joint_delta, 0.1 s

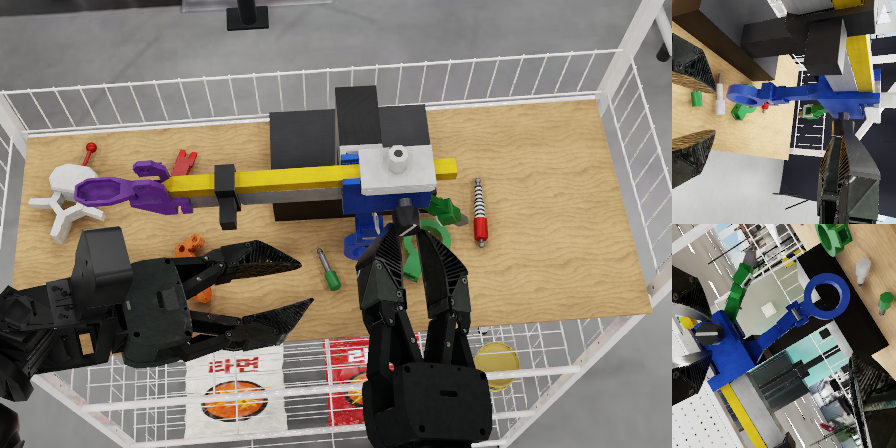R joints -45 -25 105 -92 135 57 84, 498 -41 191, 100 -2 1, 1 86 50, 28. L joints -32 41 -57 -73 38 -7 -45, 507 56 79, 24 -91 -34, -97 -26 0, 35. Camera 239 38 774, 43 -3 -90, -8 -100 0

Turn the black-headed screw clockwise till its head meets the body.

R499501494507484500486501 L500500500500500500500501
